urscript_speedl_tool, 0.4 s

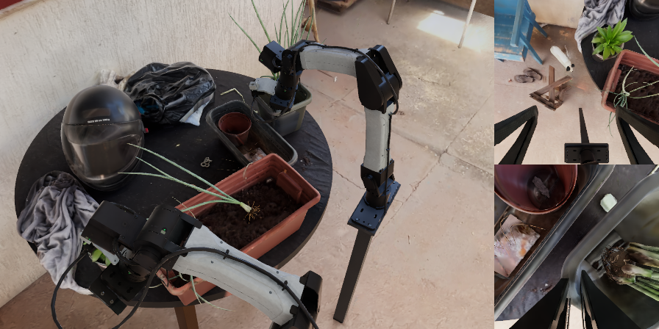R 92 964 1118, -16 97 17, 26 -13 96, 14. L -224 780 443, -40 88 25, 53 1 85, 98. Camera 1090, 0 73 68, 100 0 0

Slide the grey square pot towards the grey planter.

speedl(in_tool([0.010, -0.006, 0.001, -0.08, -0.05, 0.43]), a=5) # right
rq_move(236) # right
speedl(in_tool([0.000, 0.000, 0.000, 0.00, 0.00, 0.00]), a=5) # left
rq_move(0) # left
